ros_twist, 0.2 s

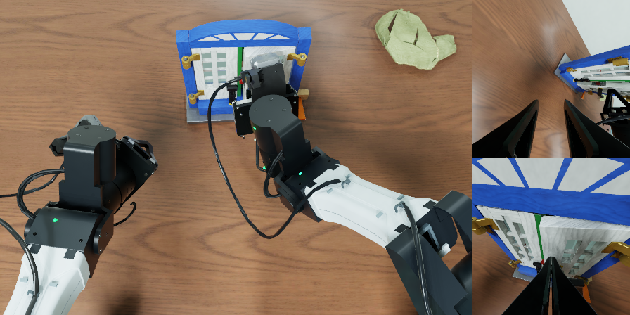R 440 7 172, 92 21 -33, 23 -97 1, 0. L 307 193 164, 67 -17 -72, 46 -67 58, 36. Camera 34 36 901, 34 0 -94, 0 -100 0

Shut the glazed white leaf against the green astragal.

right_twist: {linear: {x: 0.022, y: 0.000, z: 0.016}, angular: {x: 0.01, y: -0.03, z: -0.20}}
right_gripper: {position: 0.000}
left_twist: {linear: {x: -0.006, y: 0.002, z: 0.003}, angular: {x: 0.02, y: -0.01, z: 0.00}}
left_gripper: {position: 0.036}
